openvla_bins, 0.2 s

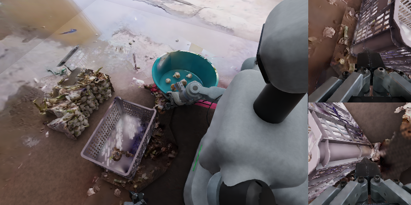R 56 55 1090, -55 42 72, 72 -20 66, 0. L -122 447 810, -51 -6 86, 11 -99 0, 0. Camera 1145, 0 -52 -85

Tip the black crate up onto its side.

121 127 133 104 142 137 0 121 129 138 142 136 109 0
